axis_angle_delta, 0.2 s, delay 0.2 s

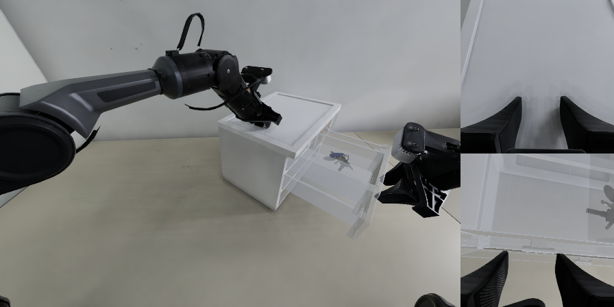R 223 -346 176, 38 28 -88, 76 -63 13, 45. L 418 -106 244, 51 -47 -72, -69 -73 0, 39. Camera -13 -30 462, 79 3 -61, 0 -100 -4

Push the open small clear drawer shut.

right position: 5.1 5.0 0.3; rotation: 0.76 -0.62 -0.18 6.4; gripper: 4.6
left position: -0.2 0.2 -1.1; rotation: 0.71 0.70 0.02 2.1; gripper: 3.8
